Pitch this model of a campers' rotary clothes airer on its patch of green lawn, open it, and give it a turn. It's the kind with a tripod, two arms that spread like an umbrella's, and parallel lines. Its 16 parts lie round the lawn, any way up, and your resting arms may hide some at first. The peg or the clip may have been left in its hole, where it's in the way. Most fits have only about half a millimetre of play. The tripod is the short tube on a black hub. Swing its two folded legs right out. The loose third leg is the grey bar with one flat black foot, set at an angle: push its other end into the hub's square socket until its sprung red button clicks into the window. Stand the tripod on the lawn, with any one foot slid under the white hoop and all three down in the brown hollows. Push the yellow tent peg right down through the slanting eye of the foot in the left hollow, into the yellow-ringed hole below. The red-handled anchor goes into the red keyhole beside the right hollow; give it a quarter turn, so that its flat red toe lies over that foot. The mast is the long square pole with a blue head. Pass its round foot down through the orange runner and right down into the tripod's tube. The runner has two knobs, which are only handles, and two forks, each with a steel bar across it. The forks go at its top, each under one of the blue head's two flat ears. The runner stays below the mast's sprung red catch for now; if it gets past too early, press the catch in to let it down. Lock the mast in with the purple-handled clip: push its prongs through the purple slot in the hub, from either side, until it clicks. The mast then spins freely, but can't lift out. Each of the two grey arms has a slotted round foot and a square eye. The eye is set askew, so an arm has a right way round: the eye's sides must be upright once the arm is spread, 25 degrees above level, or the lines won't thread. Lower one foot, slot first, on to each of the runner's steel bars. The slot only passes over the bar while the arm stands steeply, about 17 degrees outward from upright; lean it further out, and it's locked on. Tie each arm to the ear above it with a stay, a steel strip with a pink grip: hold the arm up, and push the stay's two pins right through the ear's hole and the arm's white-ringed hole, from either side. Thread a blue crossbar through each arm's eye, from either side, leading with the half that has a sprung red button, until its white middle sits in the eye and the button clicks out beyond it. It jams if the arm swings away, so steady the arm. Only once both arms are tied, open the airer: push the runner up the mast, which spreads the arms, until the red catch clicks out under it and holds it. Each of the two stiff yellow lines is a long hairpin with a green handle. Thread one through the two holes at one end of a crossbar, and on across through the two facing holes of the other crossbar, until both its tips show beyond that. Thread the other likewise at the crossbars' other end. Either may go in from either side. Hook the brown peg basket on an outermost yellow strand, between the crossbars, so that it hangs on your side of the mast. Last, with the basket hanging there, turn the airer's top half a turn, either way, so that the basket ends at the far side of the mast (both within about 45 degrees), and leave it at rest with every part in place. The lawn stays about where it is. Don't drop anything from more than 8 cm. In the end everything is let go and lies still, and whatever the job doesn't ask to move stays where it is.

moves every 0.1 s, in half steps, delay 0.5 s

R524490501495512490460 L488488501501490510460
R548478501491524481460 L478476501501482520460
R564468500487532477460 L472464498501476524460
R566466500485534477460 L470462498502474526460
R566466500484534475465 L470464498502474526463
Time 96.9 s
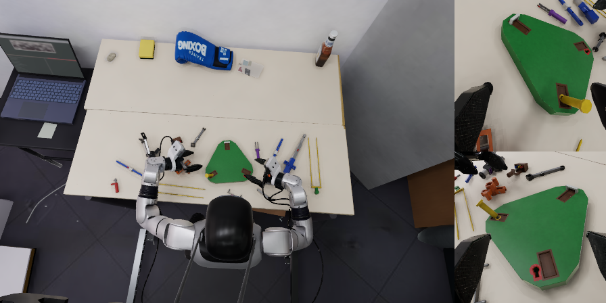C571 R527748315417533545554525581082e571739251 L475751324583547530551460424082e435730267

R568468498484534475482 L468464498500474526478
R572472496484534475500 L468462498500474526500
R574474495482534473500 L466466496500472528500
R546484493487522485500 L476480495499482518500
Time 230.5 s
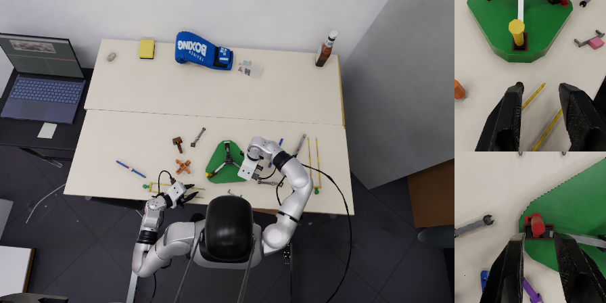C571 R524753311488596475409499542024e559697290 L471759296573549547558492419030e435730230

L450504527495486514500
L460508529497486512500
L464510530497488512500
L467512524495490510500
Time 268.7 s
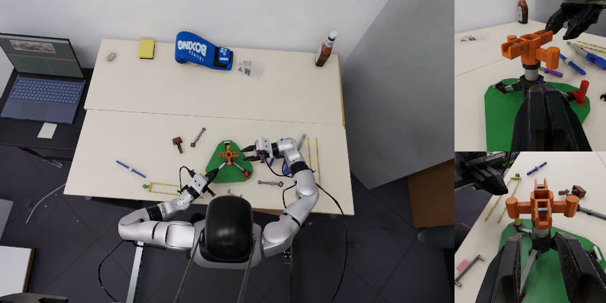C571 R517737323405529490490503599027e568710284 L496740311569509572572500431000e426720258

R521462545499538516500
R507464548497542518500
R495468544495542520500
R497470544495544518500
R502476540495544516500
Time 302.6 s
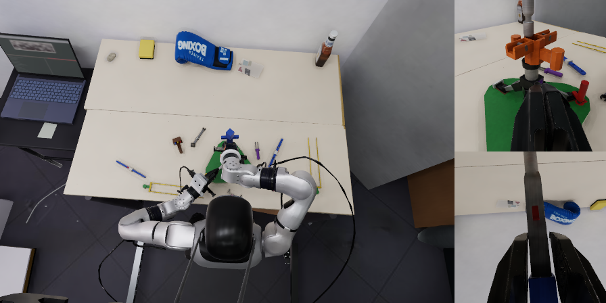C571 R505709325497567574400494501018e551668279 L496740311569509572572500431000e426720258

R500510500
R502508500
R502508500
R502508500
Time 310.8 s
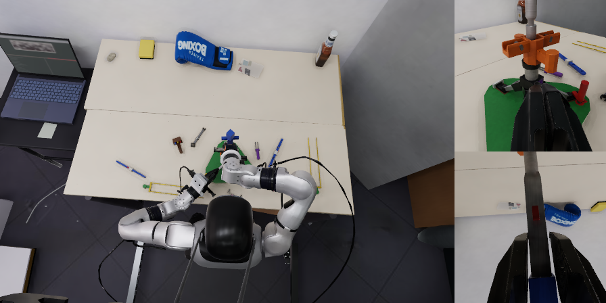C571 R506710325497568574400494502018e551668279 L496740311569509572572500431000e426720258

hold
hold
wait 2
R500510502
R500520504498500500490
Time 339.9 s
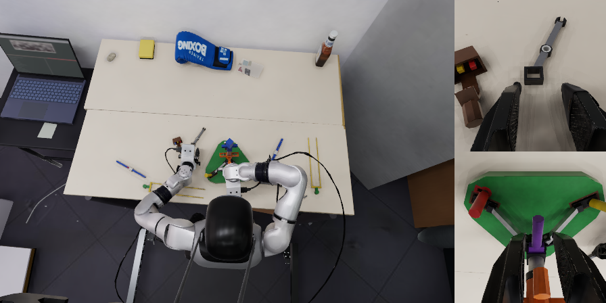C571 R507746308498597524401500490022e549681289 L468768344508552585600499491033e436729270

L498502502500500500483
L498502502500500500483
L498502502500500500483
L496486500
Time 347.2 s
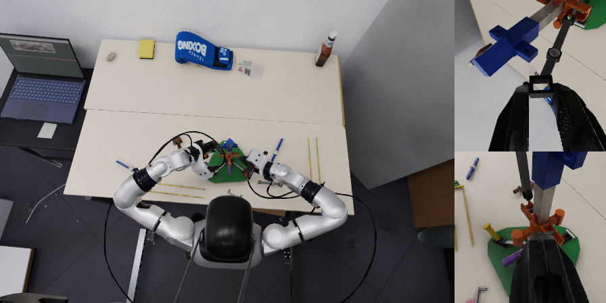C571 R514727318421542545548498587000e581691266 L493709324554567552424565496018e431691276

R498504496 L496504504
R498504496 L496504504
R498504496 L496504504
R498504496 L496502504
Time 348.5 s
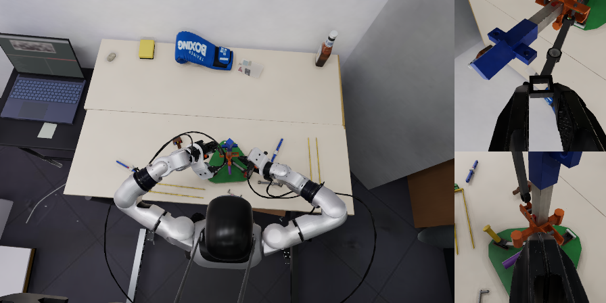C571 R514728318421542545549500587000e581691267 L493710324554567551424565496018e431691276

L502508500
L502514500
L502510500
L504504500
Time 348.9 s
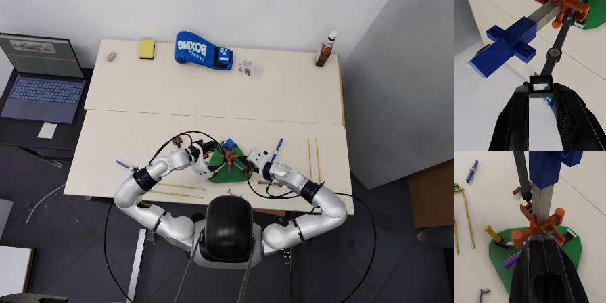C571 R514728318421542544549500587000e581691267 L493710324554567551424565495018e431691276

hold
hold
hold
hold
L504504500
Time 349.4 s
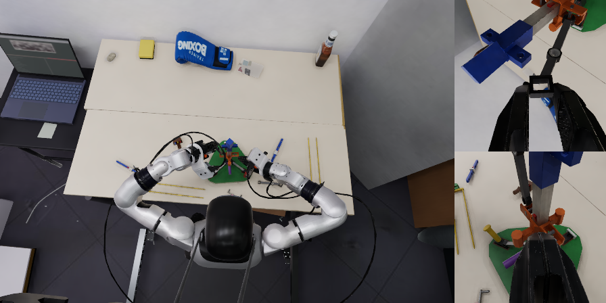C571 R514728318421542544549500587000e581691267 L493711324553567551424565494018e431692276

L504508504
L504510502
L502510500
L502510500
L504512500
L504514500
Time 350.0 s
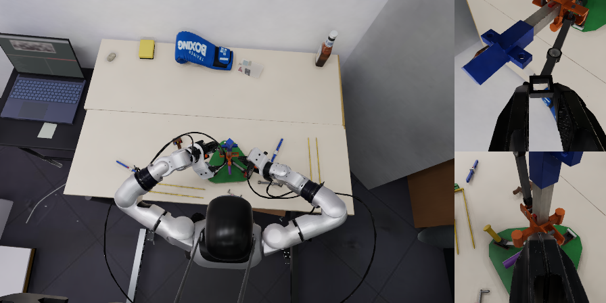C571 R514728318421542544549500587000e581691267 L494712325554567551424565495018e431692277

L504514498
L502510498
L502506500
hold
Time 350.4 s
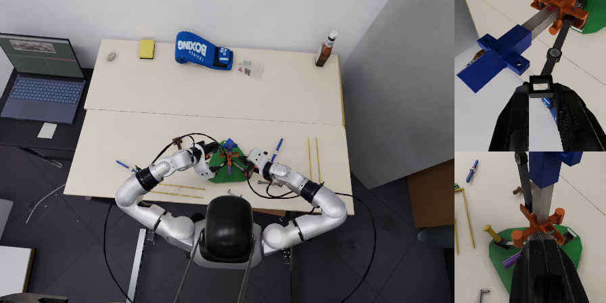C571 R514728318421542544549500587000e581691267 L494714325554567551424565495018e432693277

hold
hold
hold
L488506499501500484490
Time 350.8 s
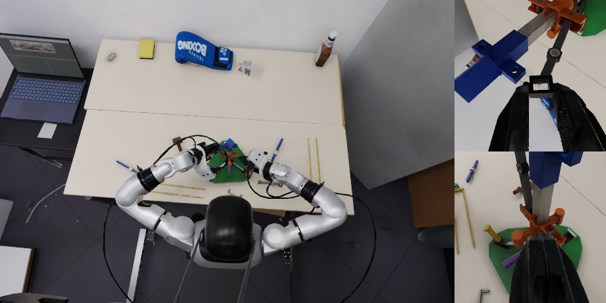C571 R514728318421542544549500587000e581691267 L495715325554567552424565495018e432693277

L476510499502500468490
L470512496502500460490
L472512494501502458490
L472516494501502458490
L472518496503502458490
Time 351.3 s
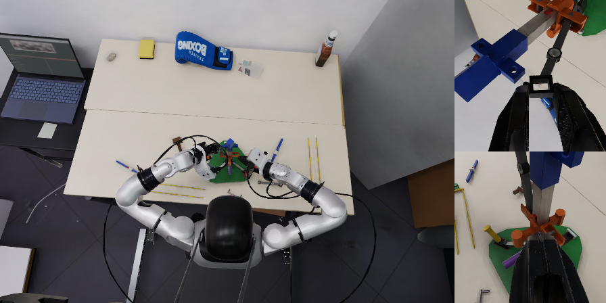C571 R514728318421542544549500587000e581691267 L494716325556565552426567495018e430693275

L472520498503500458490
L472522498501500458490
L472526498501500458490
L472528498501500458490
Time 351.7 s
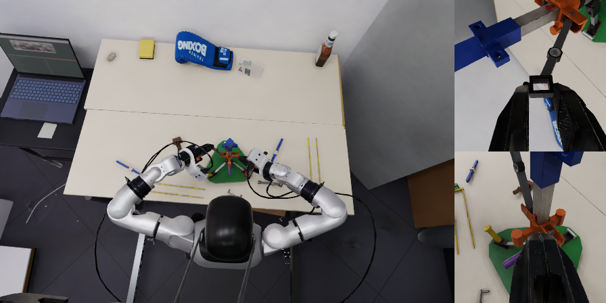C571 R514728318421542544549500587000e581691267 L489718325570547554448585494018e426693267

L474530498501498458490
L476530497501498458490
L482522499500498474490
L484520499501498478490
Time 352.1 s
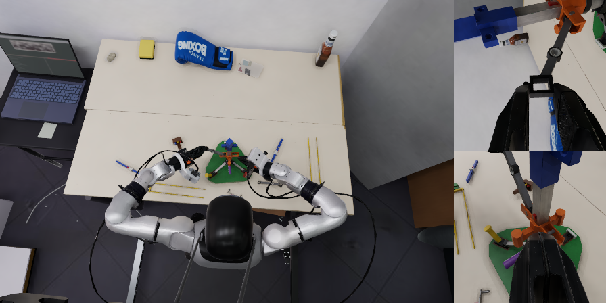C571 R514728318421542544549500587000e581691267 L484722325580525554473596495018e425695263

L486522499501498478490
L486524499501498476490
L488516499499500486490
L490514499499500490490
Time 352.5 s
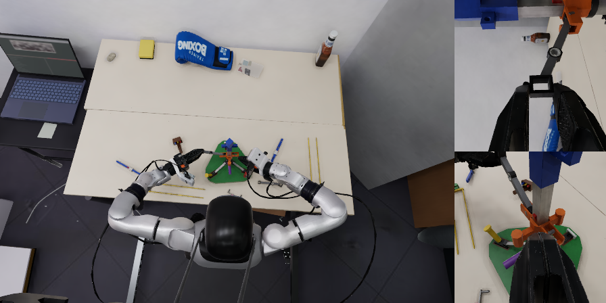C571 R514728318421542544549500587000e581691267 L481727324583503555499600496018e425701265

L492516498499498488490
L492518498499498484490
L492518500499498484490
L490518501499500486490
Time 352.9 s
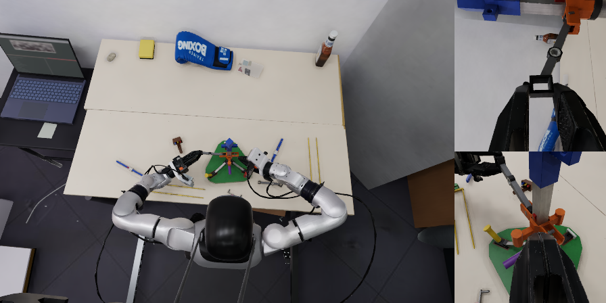C571 R514728318421542544549500587000e581691267 L480730324583491555513599497018e425707266

L492512498498500492490
L492508498
L496506498
L496506498
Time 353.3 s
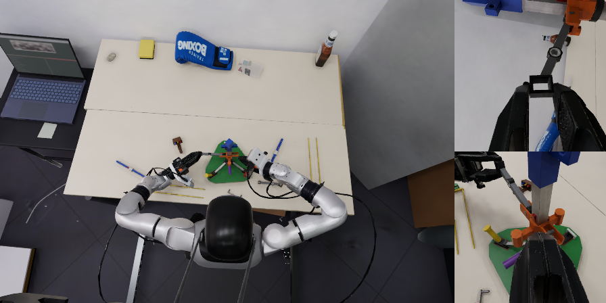C571 R514728318421542544549500587000e581691267 L479732324581482556523597498018e426711267

L496506498
L496506498
L496506498
L498506498
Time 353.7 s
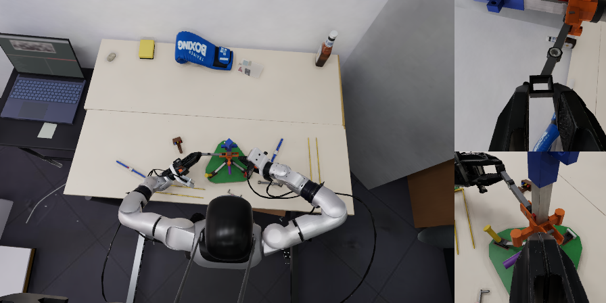C571 R514728318421542544549500587000e581691267 L479733324580478555527596498018e427714268

L498506498
L498506498
L498506498
L496506498
L496506500
L498502500498498502515
L502500500498498502515
L492500495500498502512
L487494491
L481496487
L485496489
L485496491
L487496491
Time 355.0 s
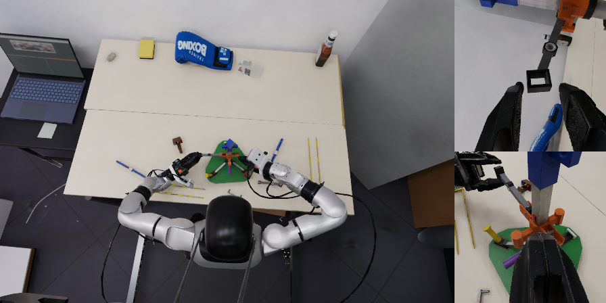C571 R514728318421542544549500587000e581691267 L478735324580482557525597496031e427713267

L485498491
L487498491
L492498495
L496496498
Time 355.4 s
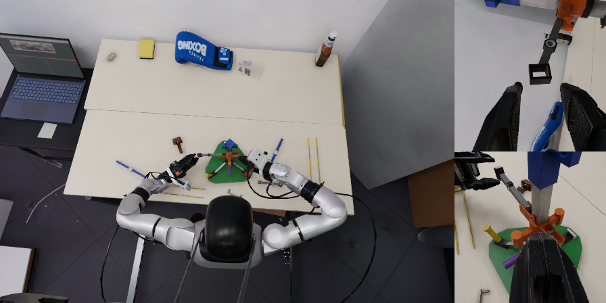C571 R514728318421542544549500587000e581691267 L475735322580481557525597497032e426712266

L498496500
L498496500
L498494500
L500494500
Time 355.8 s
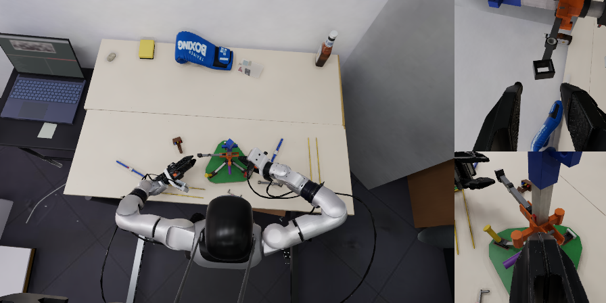C571 R514728318421542544549500587000e581691267 L473736320580481556525597497032e426712265

L500494500
L500494500
L500494500
L500494500
L500494500
L500496500
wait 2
R516494497 L503508486487500509500
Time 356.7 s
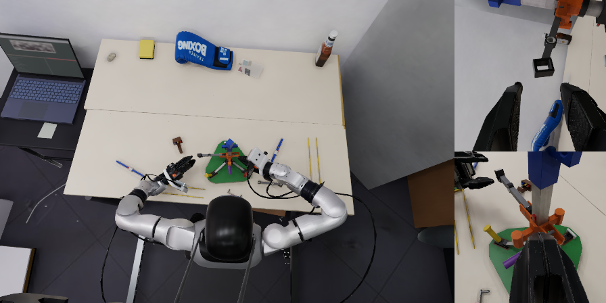C571 R514728318421542544549500587000e581691267 L473735320580481556525597497032e426711265

R534486496 L508518469475500518500
R544482495 L520524463465500524500
R546482497 L532522466463500524500
R546482497 L538522472464498526500
R546482497 L538524472464498526500
R530488498 L538524472462498526500
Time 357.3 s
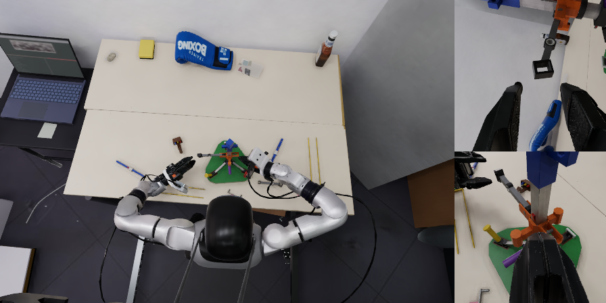C571 R517727318421542545550501587000e581691265 L473737318581489558519598491032e425708264

R514496499 L538522474462498526500
L538520474462498526500
L538520474464498526500
L536520474464498528500
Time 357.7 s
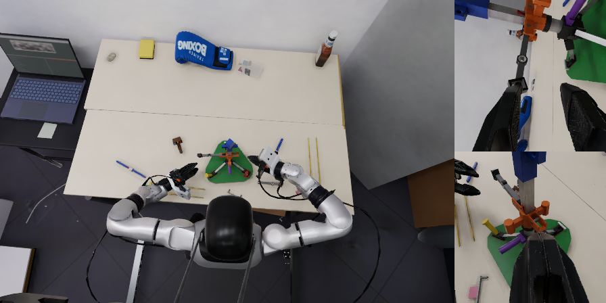C571 R525724317421541545550501587000e583690259 L478740312580516557503595470032e424700260

L534520474462498528500
L534520474462498528500
L534520472462498528500
L532522472462498530500
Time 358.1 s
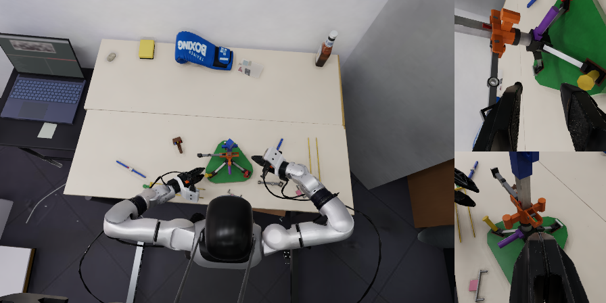C571 R526723317420541544549501587000e583690257 L484743308575541552488585450032e424695259

L526524472462498532500
L524526472462496534500
L520528473462494534500
L520532471460494537500
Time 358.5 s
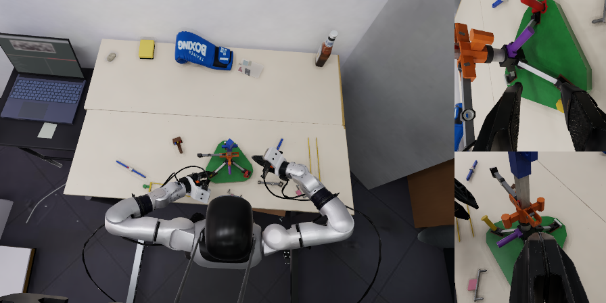C571 R526723317421542545549501587000e583690257 L491746303566563540475569432032e426698264

L520532469460494537500
L521532477462492534500
L517532483466490532500
L511524489477492523500
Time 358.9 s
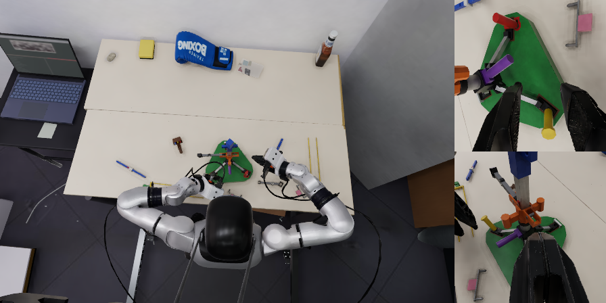C571 R526723317421542545549500587000e583690257 L499748299554581523463547420032e432705278

L510520495485494517500
L512518497489496513500
L516516497493498510500
L512514499495498508500
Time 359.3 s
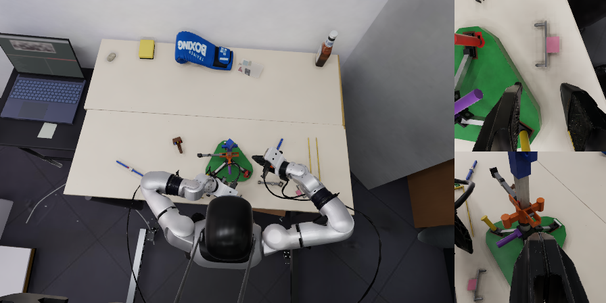C571 R526723317421542545549500587000e583690257 L504753292537593502456520412032e446709291

L510512499494498506500
L512510501496500506500e521490509
L514508499496500504500e523488509
L514508497494500504500
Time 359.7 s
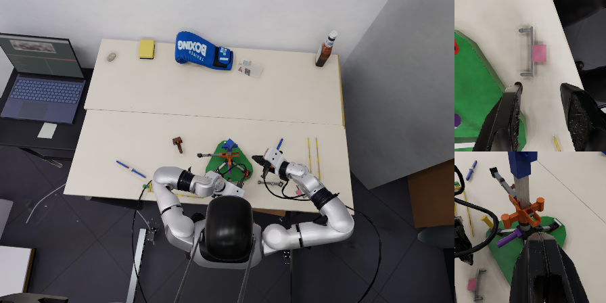C571 R526723317421542545549500587000e583690257 L506757290528596494457507410032e454711295

L512506497
L510500503
L506498506
L506496506
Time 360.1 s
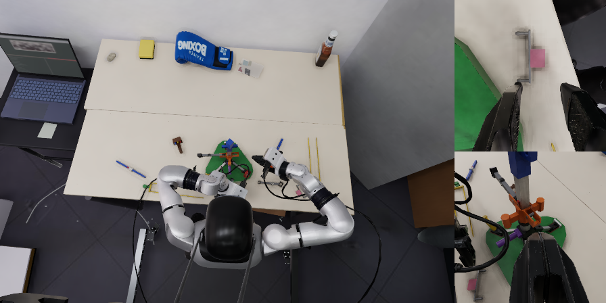C571 R526723317421542545549500587000e583690257 L507759290524597491457502410032e457711296

L506496504
L506496506
L506496506
L506496506
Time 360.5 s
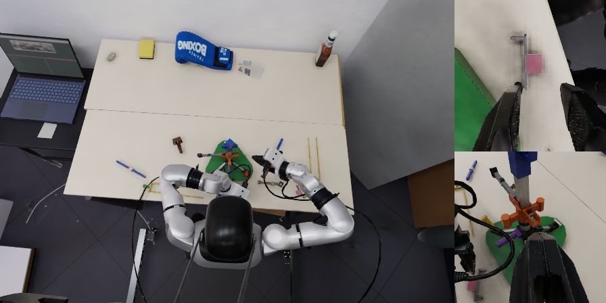C571 R526723317421542545549500587000e583690257 L508761289522597488458499409032e459710297

L506496506
L506496506
L504498504
L504498504
L504498504
L504498504
L504496504
L504496504
L504498504
L504498504
L504498504
L504498504
L512526501
L518548499
L514546499
L510536503
L508530502
L508522500502502498468
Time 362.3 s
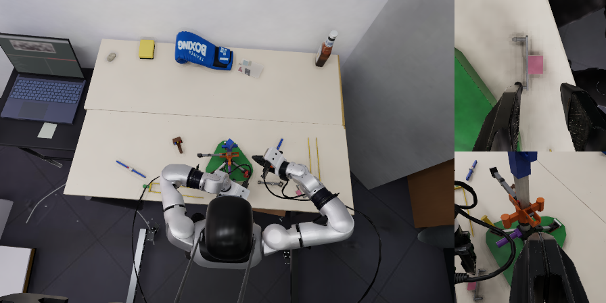C571 R526723317421542545549500587000e583690257 L508761289523597489458499409032e460711297

L504510502502502500468
L502502502502502500482
L500502500502500500483
L500502500502500500483
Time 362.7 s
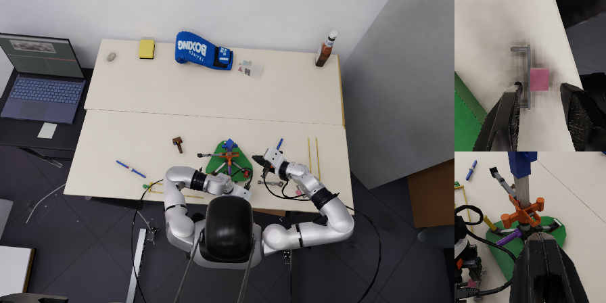C571 R526723317421542545549500587000e583690257 L511769288523597489458499409032e462715296

L500502500502500500483
L500486500
L500470498
L502456496
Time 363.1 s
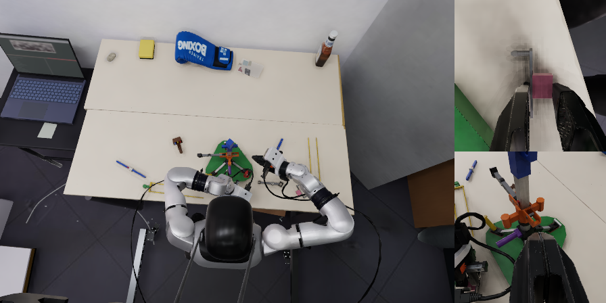C571 R526723317421542545549500587000e583690257 L511770289523597489457500410018e462716296

L502452496
L500468498e500474506
L500484498e498482504
L500494496
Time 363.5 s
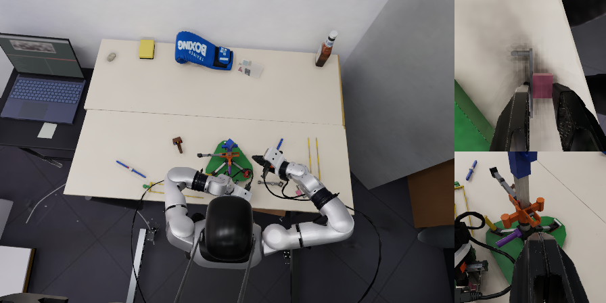C571 R526723317421542545549500587000e583690257 L511768289523597491458502409018e462715296

L502500496
hold
hold
hold
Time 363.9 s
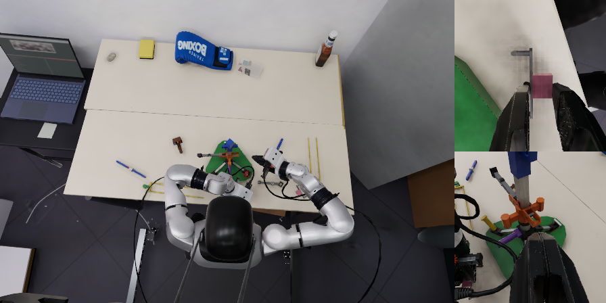C571 R526723317421542545549500587000e583690257 L511762289523597491457501410018e463712297

R497506490510498497536 L496480498497494488490
R495512480522494495536 L490462499494486474490
R488518473528492494525 L488460499492482464490
R484518471530490494506 L492468497492482462490
